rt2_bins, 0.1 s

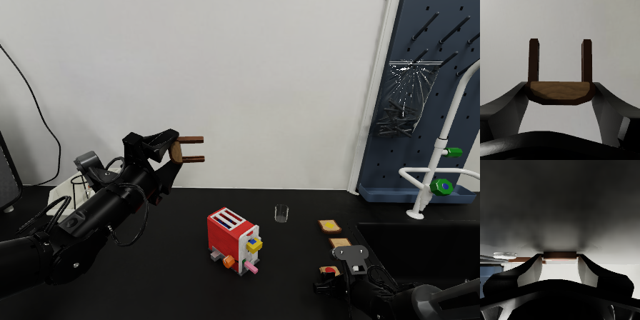R 430 -265 18, 82 5 -57, -7 100 0, 48. L 400 110 380, 84 -40 37, 43 7 -90, 67. Camera -1 -16 531, 92 0 -39, 0 -100 0

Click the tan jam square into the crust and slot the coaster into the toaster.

0 127 130 138 128 127 129 243 128 128 128 128 128 128 177
